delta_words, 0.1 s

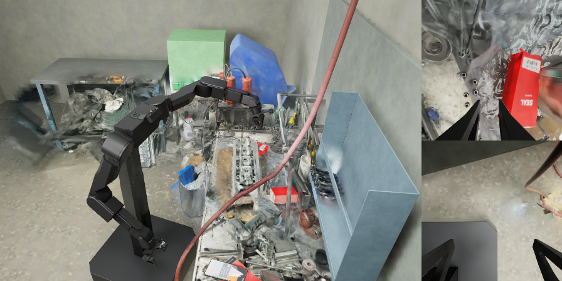R -287 1542 1098, 41 90 -16, -36 0 -93, 99. L 314 1064 1710, 28 91 -31, -43 -17 -89, 22. Base. Camera 1214, 0 56 83, 100 0 0

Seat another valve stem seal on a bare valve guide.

R right 0 L right 10 down 27 away 5 tipnear 1 cw 2 open 1 B500500500
